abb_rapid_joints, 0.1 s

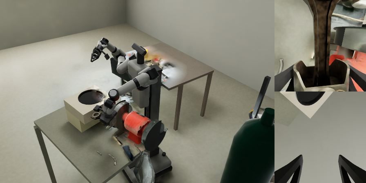R joints 35 77 108 -134 30 -38 -67, 362 -202 426, 75 48 -46, 0 69 72, 56. L joints 11 139 29 -111 72 29 -77, 463 319 209, -14 -32 -94, -85 -45 28, 67. Torso joints 687. Base. Camera 911 1510 1316, -40 -72 -56, -87 49 0
T_ROB_R: MoveAbsJ [35.2,76.8,108.0,-133.9,29.9,-38.0,-66.8], vmax, fine, tool0;
T_ROB_R: g_MoveTo 55.8;
T_ROB_L: MoveAbsJ [11.4,139.4,29.1,-111.4,72.0,29.0,-76.8], vmax, fine, tool0;
T_ROB_L: g_MoveTo 66.6;
Set_torso [686.7];
Set_base [0.0,0.0,0.0];

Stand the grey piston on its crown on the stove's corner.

T_ROB_R: MoveAbsJ [35.9,78.0,105.5,-133.9,31.6,-36.9,-64.4], vmax, fine, tool0;
T_ROB_R: g_MoveTo 56.2;
T_ROB_L: MoveAbsJ [9.1,140.3,29.7,-111.1,72.0,28.7,-80.9], vmax, fine, tool0;
T_ROB_L: g_MoveTo 25.7;
